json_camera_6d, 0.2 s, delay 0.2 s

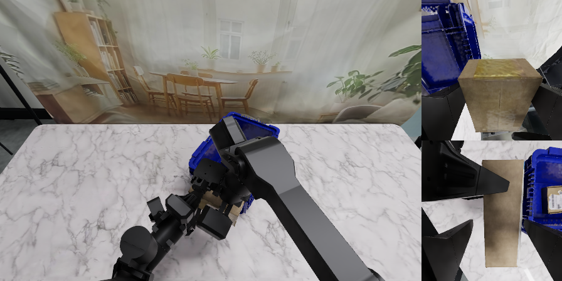R 25 143 552, -22 48 85, 47 -71 52, 76. L -23 141 587, 64 -62 46, 4 -57 -82, 70. Camera 707, 0 -69 -73
{"right": {"position": [0.025, 0.143, 0.552], "rotation": [-0.856, -0.512, 0.068, 0.468, -0.712, 0.524], "gripper": 0.076}, "left": {"position": [-0.023, 0.141, 0.587], "rotation": [-0.770, -0.544, 0.334, 0.045, -0.568, -0.822], "gripper": 0.070}}

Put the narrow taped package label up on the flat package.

{"right": {"position": [0.024, 0.144, 0.555], "rotation": [-0.857, -0.511, 0.064, 0.465, -0.715, 0.521], "gripper": 0.076}, "left": {"position": [-0.024, 0.141, 0.587], "rotation": [-0.770, -0.543, 0.334, 0.044, -0.568, -0.822], "gripper": 0.059}}
